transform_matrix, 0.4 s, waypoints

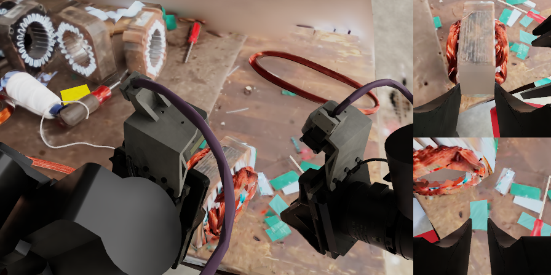R 145 -112 64, 56 66 -49, 75 -66 -3, 18. L 113 19 104, 79 -44 -43, -49 -87 0, 40. Camera -104 -29 454, 68 8 -73, 12 -99 1
right matrix: 0.344 0.751 0.564 0.145 0.356 -0.660 0.661 -0.112 0.869 -0.026 -0.494 0.064; gripper: 0.018
left matrix: 0.377 -0.485 0.789 0.113 -0.207 -0.874 -0.438 0.019 0.903 0.002 -0.430 0.104; gripper: 0.040

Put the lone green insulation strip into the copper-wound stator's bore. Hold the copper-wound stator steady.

right matrix: 0.251 0.842 0.478 0.129 0.376 -0.539 0.754 -0.095 0.892 -0.010 -0.452 0.072; gripper: 0.012
left gripper: 0.033
